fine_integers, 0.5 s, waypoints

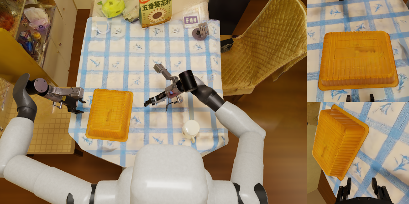R 416 39 104, -9 62 -78, 35 -71 -61, 46. L 404 378 95, -5 -49 -87, -99 11 0, 45. Camera 33 38 1174, 34 -1 -94, -1 -100 1
41602,3940,10388,-24122,-4832,-421,4580,40371,37774,9549,18179,-20235,4846,4513

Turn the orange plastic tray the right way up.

41594,4741,4341,-26099,-2237,480,4433,40395,36986,4311,18812,-20848,4063,4428
